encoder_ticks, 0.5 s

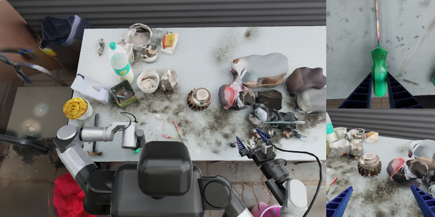R joints 75 -51 -52 -124 11 -42 -10, 242 -427 258, 90 34 -27, 36 -93 2, 103. L joints -62 59 -68 -134 68 88 0, 217 144 27, 0 1 -100, 0 -100 -1, 25. Camera 52 -25 1171, 33 1 -94, 0 -100 -1
2904,1473,1455,637,2176,1573,1940,103,1347,2717,1271,523,2826,3047,2052,25

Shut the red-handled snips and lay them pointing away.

2904,1473,1455,637,2176,1573,1940,103,1359,2712,1258,530,2804,3034,2060,38
